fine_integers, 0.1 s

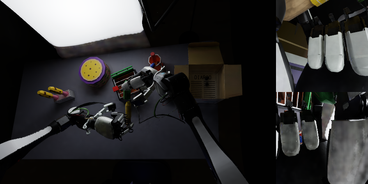R 491 -67 225, 19 98 6, -51 5 86, 27, tips 40 97 68, 43 44 73, 22 73 5, 37 71 -9, 48 71 -25. L 342 -58 131, -33 -51 -79, -36 -71 61, 17, tips 44 -92 69, 44 -48 71, 22 -72 11, 34 -72 -3, 47 -70 -18. Camera 312 -245 867, 22 19 -96, 0 -98 -20
49085,-6663,22466,-3183,18270,18390,2728,3978,9725,6765,4292,4430,7276,2213,7345,472,3675,7132,-903,4825,7056,-2540,34178,-5761,13056,24274,-6088,-2780,1678,4437,-9193,6865,4415,-4807,7105,2197,-7231,1091,3441,-7169,-330,4710,-7019,-1807

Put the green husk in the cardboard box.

50261,-10002,23093,-3566,18932,17323,0,3977,9737,6768,4292,4434,7274,2212,7345,472,3669,7131,-910,4825,7056,-2540,36661,-5934,13288,24945,-5259,-3368,0,4427,-9204,6876,4415,-4758,7124,2195,-7231,1089,3439,-7168,-332,4704,-7019,-1813
